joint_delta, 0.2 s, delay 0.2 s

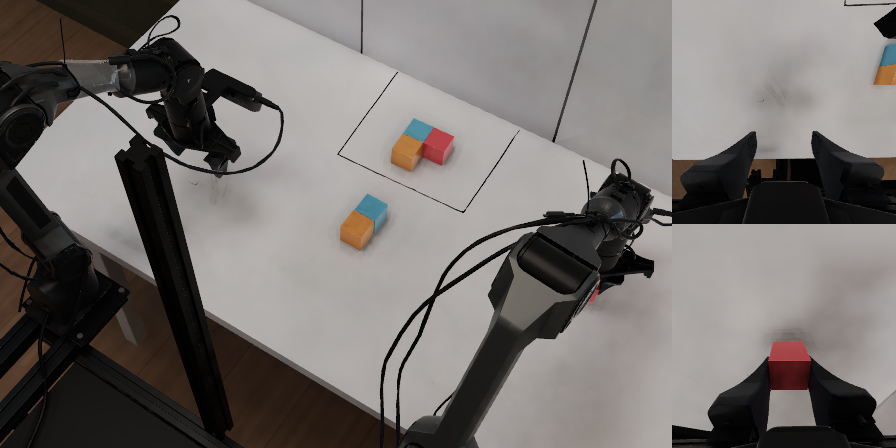R joints -6 124 -91 0 61 -25, 419 -353 53, -2 0 -100, 33 -94 -1, 40. L joints -15 83 -53 3 58 -15, 255 243 135, 7 -1 -100, -2 -100 1, 72. Camera -371 -396 1270, 47 29 -84, 53 -85 0

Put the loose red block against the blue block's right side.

R584461523492518449460 L500500500500500500501
